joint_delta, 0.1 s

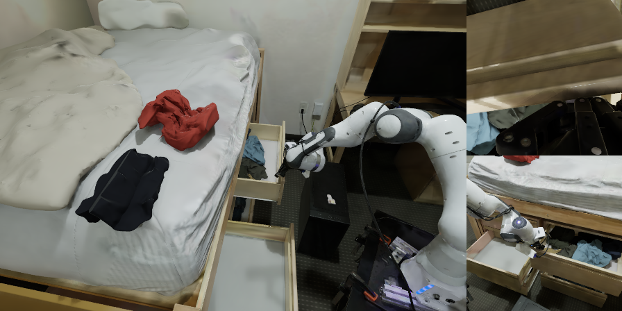R joints -39 56 19 -100 19 174 -63, 675 -244 -461, 42 10 -90, -22 98 0, 0. Camera 340 667 484, 43 -62 -65, -82 -57 0

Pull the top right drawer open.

R477429477398491482477501
